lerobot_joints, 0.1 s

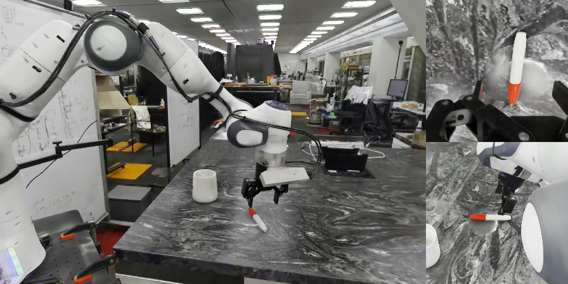R joints -11 43 -10 -91 25 133 -105, 671 -198 73, 8 18 -98, -93 38 -1, 88. Camera 54 -767 514, 57 78 -27, 81 -59 0
{"j1.pos": -11.5, "j2.pos": 43.3, "j3.pos": -9.6, "j4.pos": -91.0, "j5.pos": 24.9, "j6.pos": 133.1, "j7.pos": -105.2, "grip.pos": 100}

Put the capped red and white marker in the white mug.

{"j1.pos": -11.6, "j2.pos": 43.4, "j3.pos": -9.6, "j4.pos": -91.0, "j5.pos": 24.8, "j6.pos": 132.8, "j7.pos": -105.2, "grip.pos": 95}
